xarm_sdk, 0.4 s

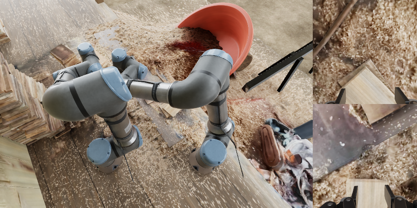R 425 215 69, -1 7 -100, -100 -9 0, 44. L 456 357 69, -3 -4 -100, 77 -64 0, 78. Camera -181 16 984, 48 -2 -88, 1 -100 2
right.set_servo_cartesian([425.1, 215.4, 68.9, 179.8, 4.1, -85.1])
right.set_gripper_position(430)
left.set_servo_cartesian([456.1, 356.6, 68.6, 179.9, 2.6, 50.0])
left.set_gripper_position(754)

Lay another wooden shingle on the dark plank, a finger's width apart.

right.set_servo_cartesian([422.8, 221.6, 68.8, 180.0, 4.0, -86.6])
right.set_gripper_position(433)
left.set_servo_cartesian([456.8, 362.3, 68.6, 180.0, 2.2, 48.5])
left.set_gripper_position(760)
